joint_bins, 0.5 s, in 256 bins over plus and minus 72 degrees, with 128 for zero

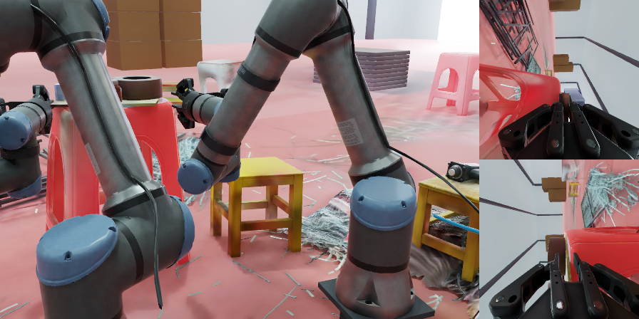R joints -40 -114 -125 59 52 90, 603 -11 515, 98 21 0, -1 0 -100, 30. L joints -58 -120 -118 58 46 -91, 689 324 507, 98 -20 1, -1 0 100, 9. Camera -659 247 730, 90 -32 -29, -33 -94 0

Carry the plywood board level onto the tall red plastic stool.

127 131 127 126 129 128 88 127 126 132 126 129 128 0
